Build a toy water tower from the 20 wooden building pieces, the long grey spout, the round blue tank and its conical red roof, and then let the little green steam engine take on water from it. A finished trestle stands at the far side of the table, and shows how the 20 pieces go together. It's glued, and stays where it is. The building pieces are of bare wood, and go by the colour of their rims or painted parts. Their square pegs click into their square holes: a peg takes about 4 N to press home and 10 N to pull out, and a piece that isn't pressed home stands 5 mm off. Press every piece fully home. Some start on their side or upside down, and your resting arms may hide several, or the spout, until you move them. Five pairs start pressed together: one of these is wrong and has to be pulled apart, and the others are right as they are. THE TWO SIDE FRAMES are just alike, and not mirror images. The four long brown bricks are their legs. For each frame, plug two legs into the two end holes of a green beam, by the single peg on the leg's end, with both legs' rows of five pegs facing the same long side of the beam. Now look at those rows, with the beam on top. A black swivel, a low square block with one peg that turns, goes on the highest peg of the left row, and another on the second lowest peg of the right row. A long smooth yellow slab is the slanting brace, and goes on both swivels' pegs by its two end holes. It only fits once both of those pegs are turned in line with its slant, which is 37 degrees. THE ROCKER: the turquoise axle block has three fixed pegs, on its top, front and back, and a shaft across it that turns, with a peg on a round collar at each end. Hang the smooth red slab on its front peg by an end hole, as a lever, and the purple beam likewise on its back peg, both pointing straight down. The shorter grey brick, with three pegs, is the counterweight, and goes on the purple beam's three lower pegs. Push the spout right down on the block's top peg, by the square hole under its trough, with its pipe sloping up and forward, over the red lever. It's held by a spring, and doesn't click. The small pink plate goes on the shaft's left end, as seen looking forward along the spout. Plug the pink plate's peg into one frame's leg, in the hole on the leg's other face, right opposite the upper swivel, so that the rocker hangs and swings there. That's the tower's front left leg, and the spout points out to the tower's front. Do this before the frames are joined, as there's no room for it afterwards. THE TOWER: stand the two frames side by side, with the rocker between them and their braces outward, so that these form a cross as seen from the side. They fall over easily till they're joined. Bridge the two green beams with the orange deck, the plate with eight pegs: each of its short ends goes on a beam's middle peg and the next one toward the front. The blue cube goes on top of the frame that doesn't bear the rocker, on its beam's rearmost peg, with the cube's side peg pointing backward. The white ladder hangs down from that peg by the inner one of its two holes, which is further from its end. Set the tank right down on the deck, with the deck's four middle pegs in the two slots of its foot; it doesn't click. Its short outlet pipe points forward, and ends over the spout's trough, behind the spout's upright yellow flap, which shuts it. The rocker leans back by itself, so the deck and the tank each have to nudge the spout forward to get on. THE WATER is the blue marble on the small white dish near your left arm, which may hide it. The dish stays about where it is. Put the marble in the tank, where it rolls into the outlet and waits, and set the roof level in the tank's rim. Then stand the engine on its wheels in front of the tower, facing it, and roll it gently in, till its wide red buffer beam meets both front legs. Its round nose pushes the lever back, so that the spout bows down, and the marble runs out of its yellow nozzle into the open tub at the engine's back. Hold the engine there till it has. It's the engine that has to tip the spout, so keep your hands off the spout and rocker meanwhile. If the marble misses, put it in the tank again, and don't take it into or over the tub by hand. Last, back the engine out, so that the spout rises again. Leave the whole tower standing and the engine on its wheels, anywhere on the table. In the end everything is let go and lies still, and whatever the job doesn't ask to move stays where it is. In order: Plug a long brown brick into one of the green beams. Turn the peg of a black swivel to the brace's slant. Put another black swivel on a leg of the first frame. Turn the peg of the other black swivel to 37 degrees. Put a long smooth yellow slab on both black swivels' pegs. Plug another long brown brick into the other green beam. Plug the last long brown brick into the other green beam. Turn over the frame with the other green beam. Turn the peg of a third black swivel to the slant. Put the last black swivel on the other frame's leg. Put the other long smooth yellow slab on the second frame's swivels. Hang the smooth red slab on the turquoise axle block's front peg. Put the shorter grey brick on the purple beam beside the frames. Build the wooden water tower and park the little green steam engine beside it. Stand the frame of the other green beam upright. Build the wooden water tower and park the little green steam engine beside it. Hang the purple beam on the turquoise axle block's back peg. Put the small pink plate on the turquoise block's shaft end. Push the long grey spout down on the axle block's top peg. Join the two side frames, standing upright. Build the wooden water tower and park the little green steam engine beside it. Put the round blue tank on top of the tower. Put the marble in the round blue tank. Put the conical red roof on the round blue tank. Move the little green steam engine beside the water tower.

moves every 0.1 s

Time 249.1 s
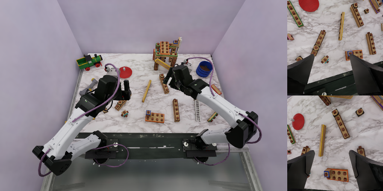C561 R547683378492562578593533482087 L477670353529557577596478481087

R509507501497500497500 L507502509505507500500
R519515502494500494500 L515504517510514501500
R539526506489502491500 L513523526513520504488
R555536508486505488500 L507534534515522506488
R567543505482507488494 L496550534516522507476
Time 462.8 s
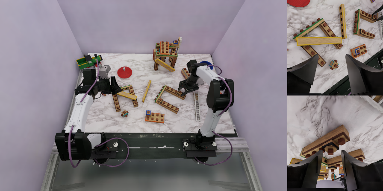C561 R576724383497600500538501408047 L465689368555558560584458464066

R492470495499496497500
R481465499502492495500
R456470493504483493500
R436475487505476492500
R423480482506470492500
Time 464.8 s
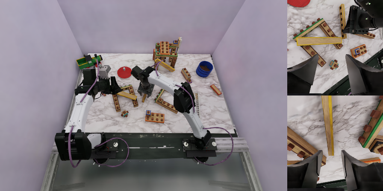C561 R510725378509597522594499467047 L465689368555558560584458464066

R498494503502497500500
R498495502
R498496500
hold
hold
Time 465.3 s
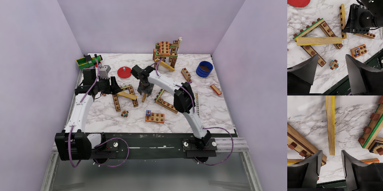C561 R509724379508597524595499470047 L465689368555558560584458464066

hold
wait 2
R498511502501501501500
R496522504502500502500
R498528502501500501500
R501532500500500500500
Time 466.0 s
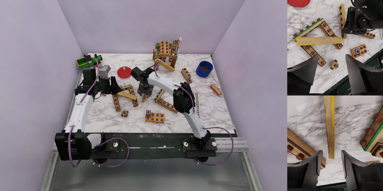C561 R509728378509597524595499470047 L465689368555558560584458464066

R500521501
R499515502
R499510502
R499509501
R501509500
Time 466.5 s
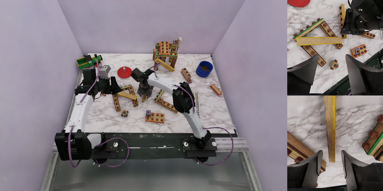C561 R509730379508597524595500470047 L465689368555558560584458464066

R501509500
R501508500
R500505501
R500504501
R501503500
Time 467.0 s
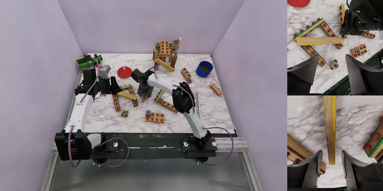C561 R509732379508597525595500470047 L465689368555558560584458464066

R501502499
hold
R501501500499501499460
R501501500499501499460
R501500500499500500465
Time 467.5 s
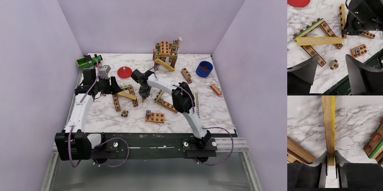C561 R509733378508597524595500470016 L465689368555558560584458464066

R500498500500500500486
R500498500500500500486
R500498500500500500486
hold
hold
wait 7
